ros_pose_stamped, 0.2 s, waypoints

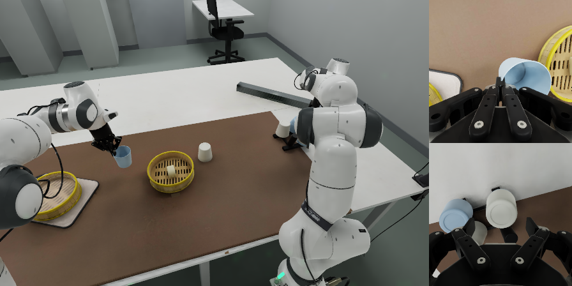R 564 -764 153, 3 5 -100, -96 27 -1, 84. L 618 214 158, -3 -11 -99, -22 -97 11, 3. Camera -213 -11 897, 71 -21 -68, -28 -96 0
right_pose: {position: {x: 0.5645, y: -0.7642, z: 0.1525}, orientation: {x: -0.604, y: 0.796, z: 0.014, w: 0.026}}
right_gripper: {position: 0.0843}
left_pose: {position: {x: 0.6177, y: 0.2144, z: 0.1584}, orientation: {x: 0.992, y: -0.112, z: -0.007, w: 0.054}}
left_gripper: {position: 0.0028}

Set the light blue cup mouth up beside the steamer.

right_pose: {position: {x: 0.5636, y: -0.7630, z: 0.1422}, orientation: {x: -0.605, y: 0.796, z: 0.017, w: 0.027}}
left_pose: {position: {x: 0.6187, y: 0.2146, z: 0.1472}, orientation: {x: 0.992, y: -0.112, z: -0.006, w: 0.063}}
left_gripper: {position: 0.0000}
